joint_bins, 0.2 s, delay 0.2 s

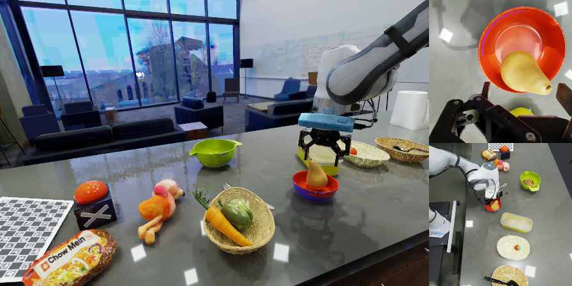R joints 13 -8 -3 -141 -1 135 69, 460 79 108, 1 -1 -100, 85 52 0, 85. Camera 2 608 421, 88 -31 -35, -35 -93 -5

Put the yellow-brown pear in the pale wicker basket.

128 133 129 126 128 136 128 227
